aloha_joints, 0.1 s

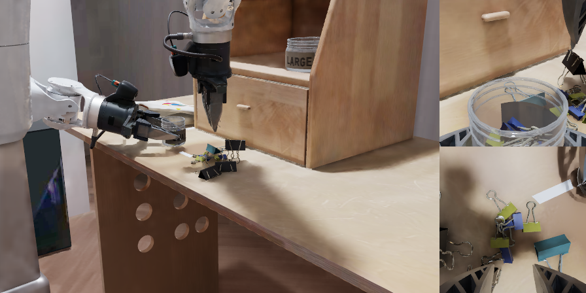R joints 21 -74 -51 -98 19 -1 40, 402 -41 76, 5 9 -99, 41 91 10, 27. L joints 112 -74 -85 -99 -4 -3 -36, 381 73 35, 69 -68 -26, -70 -71 0, 50. Camera -197 -792 323, 61 74 -29, 77 -64 -1
[1.960, -1.295, -1.480, -1.733, -0.073, -0.056, -0.626, 0.57, 0.373, -1.300, -0.882, -1.707, 0.333, -0.012, 0.695, 0.30]

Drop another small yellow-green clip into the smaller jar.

[1.960, -1.295, -1.480, -1.733, -0.073, -0.056, -0.626, 0.10, 0.356, -1.276, -0.899, -1.717, 0.338, 0.013, 0.675, 0.31]
